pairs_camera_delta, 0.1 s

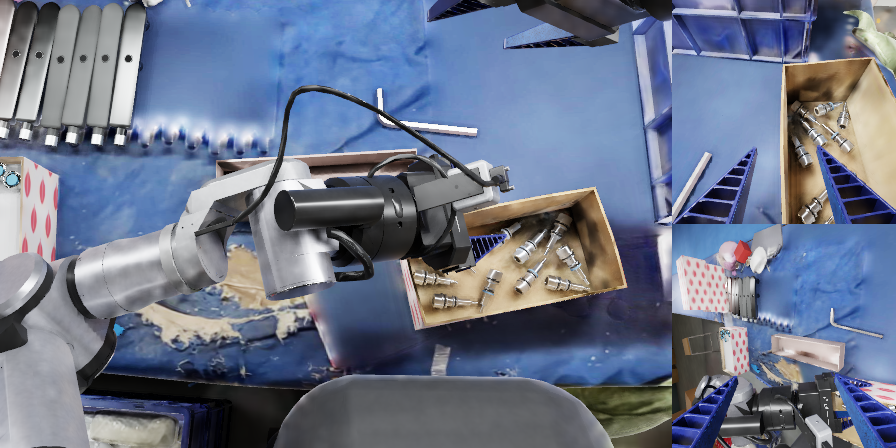R 124 -174 596, -61 -2 79, 79 7 61, 99. L 182 -15 786, 84 -7 54, 21 96 -19, 61. Camera 865, -4 -19 -98

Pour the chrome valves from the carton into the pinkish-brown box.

R: position x=+0 y=+0 z=+0 rotation rx=+0.0 ry=+0.0 rz=+0.0 grip=+1 | L: position x=+2 y=+0 z=+7 rotation rx=+0.0 ry=-0.1 rz=+0.0 grip=-1
